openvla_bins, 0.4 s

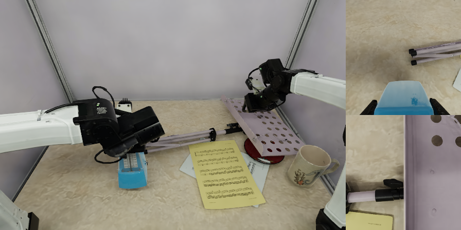R 309 -24 805, -17 33 93, 98 -8 20, 42. L -133 72 596, -9 7 99, 99 -4 9, 53. Camera 666, -1 -77 -64

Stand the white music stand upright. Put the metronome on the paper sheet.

128 128 128 128 128 128 114 169 144 117 127 135 135 30
